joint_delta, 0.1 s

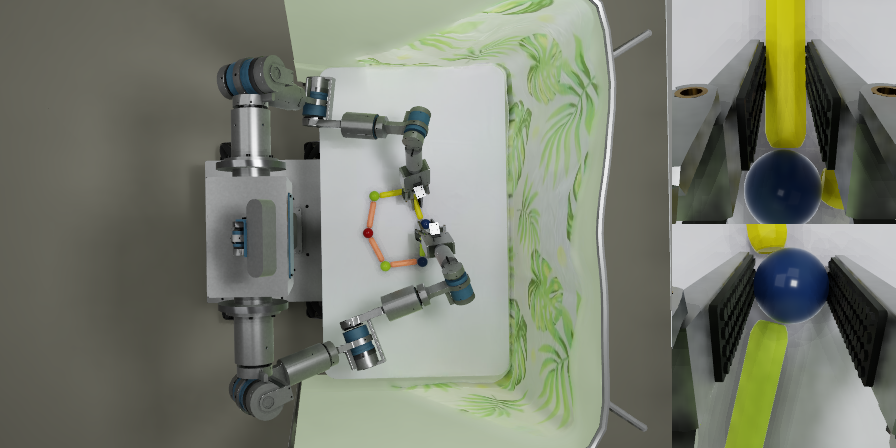R joints 153 -104 -106 -36 28 94 -74, 496 21 28, -4 34 -94, 99 14 1, 33. L joints 53 90 98 77 -30 -99 -124, 468 85 21, 15 -46 -88, -95 -32 0, 18. Camera 163 26 1991, 2 0 -100, 100 -2 2

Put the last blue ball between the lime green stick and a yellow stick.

R501498499505498497503490 L500500500500500500500488
